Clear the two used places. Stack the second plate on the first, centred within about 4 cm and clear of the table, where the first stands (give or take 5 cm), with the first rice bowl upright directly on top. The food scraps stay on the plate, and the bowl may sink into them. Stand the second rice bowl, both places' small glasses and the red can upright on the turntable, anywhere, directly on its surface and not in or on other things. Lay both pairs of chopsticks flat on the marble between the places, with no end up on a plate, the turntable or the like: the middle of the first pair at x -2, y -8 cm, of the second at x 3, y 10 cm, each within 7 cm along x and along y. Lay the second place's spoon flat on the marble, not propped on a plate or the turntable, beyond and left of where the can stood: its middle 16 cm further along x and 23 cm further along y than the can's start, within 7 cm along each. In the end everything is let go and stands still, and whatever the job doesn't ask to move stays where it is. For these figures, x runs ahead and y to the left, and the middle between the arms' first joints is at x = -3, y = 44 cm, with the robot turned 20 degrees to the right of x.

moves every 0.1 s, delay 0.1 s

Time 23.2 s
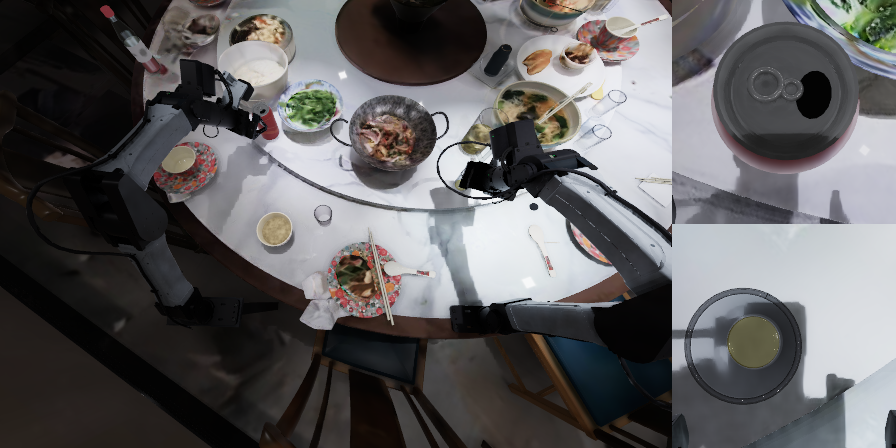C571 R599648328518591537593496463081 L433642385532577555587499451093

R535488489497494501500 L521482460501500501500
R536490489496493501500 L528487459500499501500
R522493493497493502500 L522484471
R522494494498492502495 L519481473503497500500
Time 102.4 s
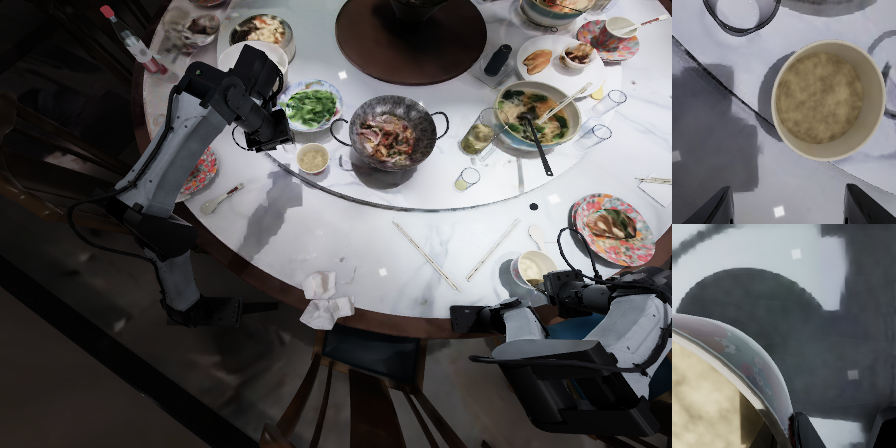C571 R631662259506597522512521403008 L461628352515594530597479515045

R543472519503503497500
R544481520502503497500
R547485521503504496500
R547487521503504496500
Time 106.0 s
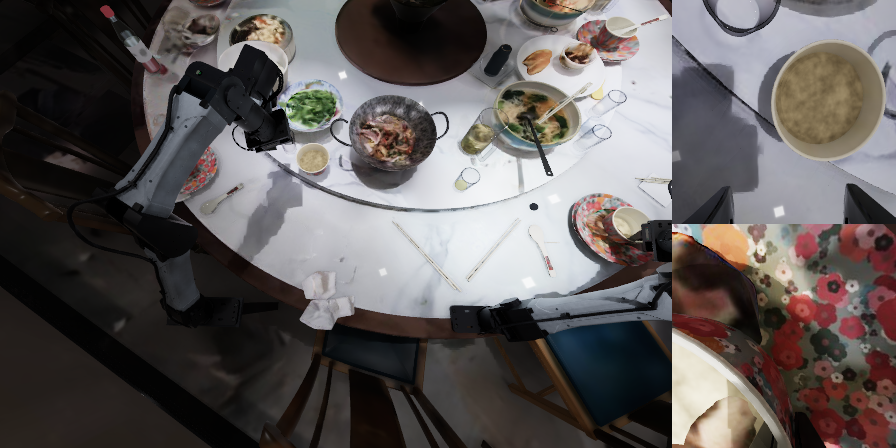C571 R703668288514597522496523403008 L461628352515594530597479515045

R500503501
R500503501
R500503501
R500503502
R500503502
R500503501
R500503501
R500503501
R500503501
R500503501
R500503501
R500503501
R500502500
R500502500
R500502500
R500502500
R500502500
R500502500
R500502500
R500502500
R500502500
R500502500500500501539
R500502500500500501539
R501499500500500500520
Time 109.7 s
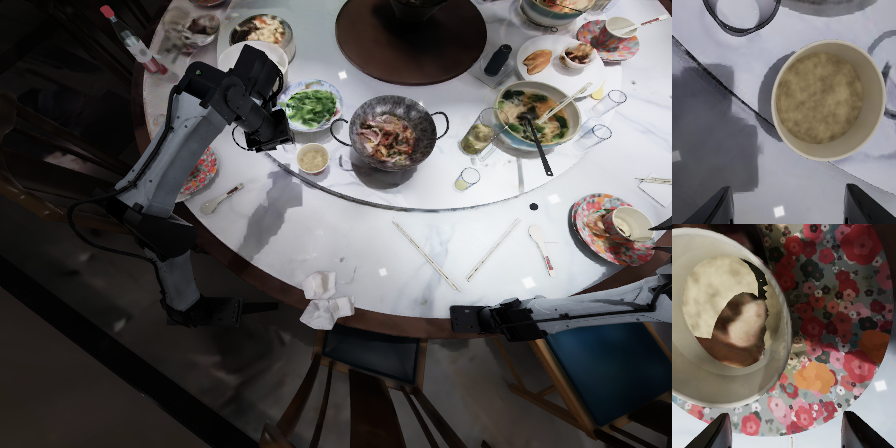C571 R696648285507598519493519402045 L461628352515594530597479515045

R496461497504499492500
R499470499503499493500
R500473500503499493500
R500473500503499493500
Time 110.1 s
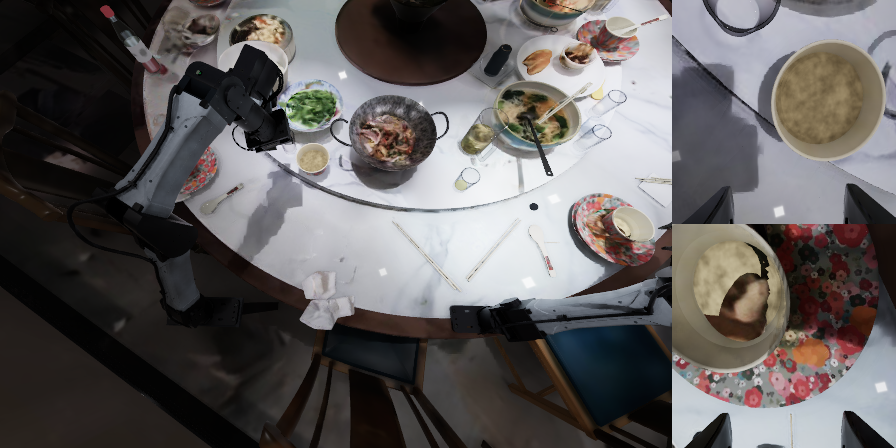C571 R694643284508598519494520402045 L461628352515594530597479515045

R500473500503499493500
R500473500503499493500
R500473500503499493500
R500476500503499493500
R500483500502499495500
R500493500
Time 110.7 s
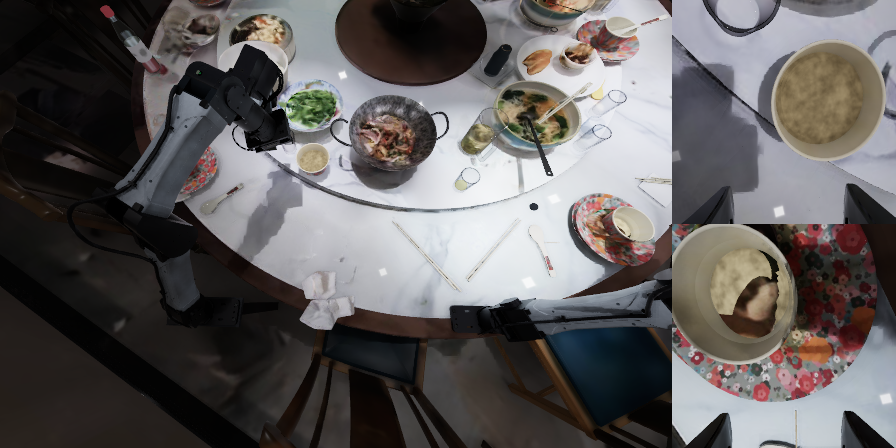C571 R694637284513597521495522403045 L461628352515594530597479515045

hold
hold
hold
hold
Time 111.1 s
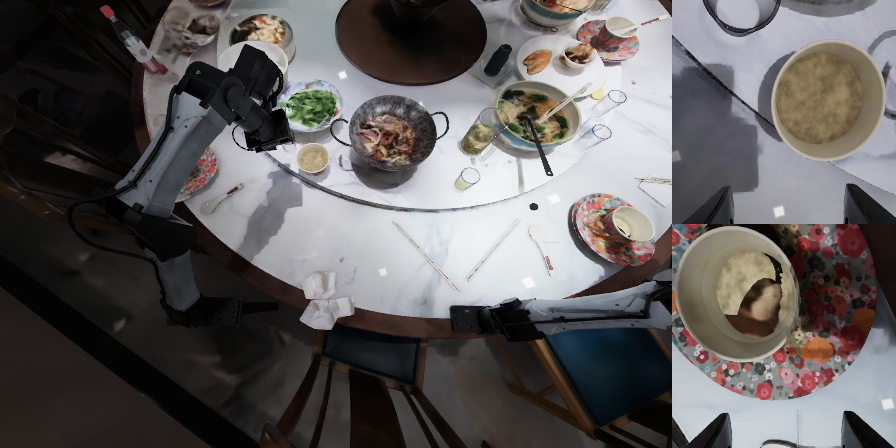C571 R694636284514597522495523403045 L461628352515594530597479515045

hold
hold
hold
hold
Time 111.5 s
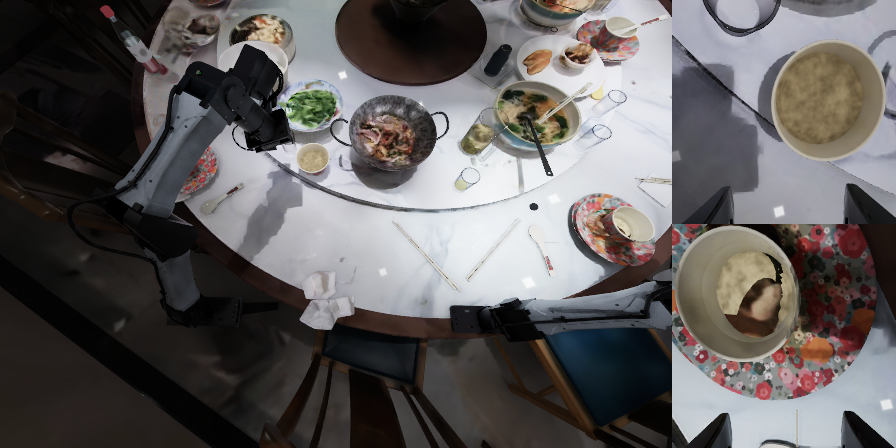C571 R694636284514597522496523403045 L461628352515594530597479515045

hold
hold
hold
hold
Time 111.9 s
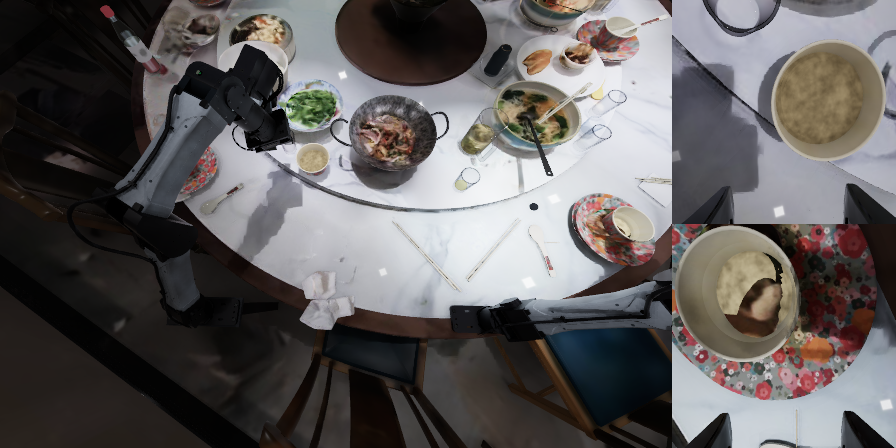C571 R694636284514597522496523403045 L461628352515594530597479515045

hold
hold
hold
hold
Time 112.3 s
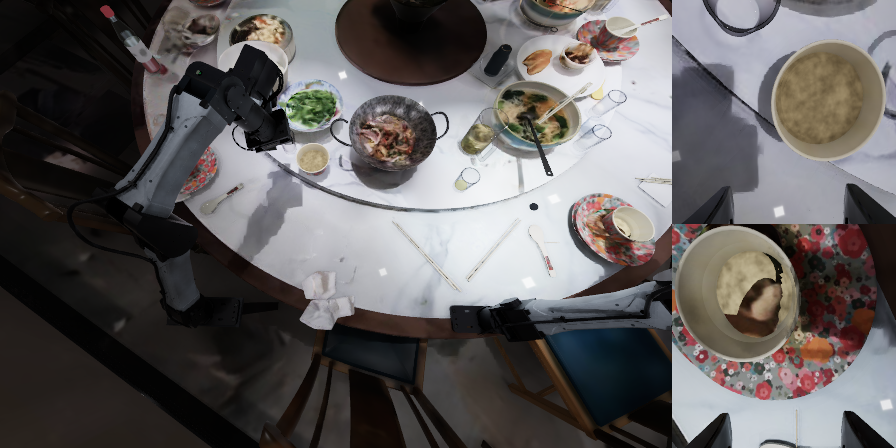C571 R694636284514597522496523403045 L461628352515594530597479515045

done
